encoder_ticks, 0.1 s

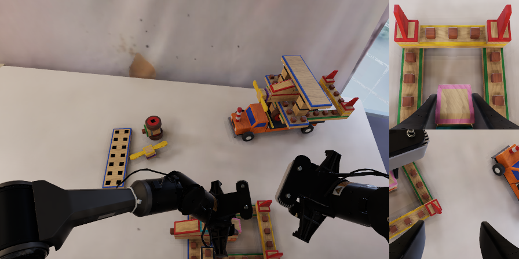R joints 11 61 -52 18 56 -72, 249 -200 248, 48 31 -82, 86 -34 37, 49. L joints -56 106 -69 -27 30 47, 211 -99 98, 8 -50 -86, -99 -15 0, 31. Camera 2 -36 733, 60 8 -79, 13 -99 0
2176,2739,1452,2257,2685,1231,49,1415,3259,1268,1736,2388,2581,31

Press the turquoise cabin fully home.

2176,2739,1452,2257,2685,1231,50,1407,3255,1274,1754,2383,2555,0
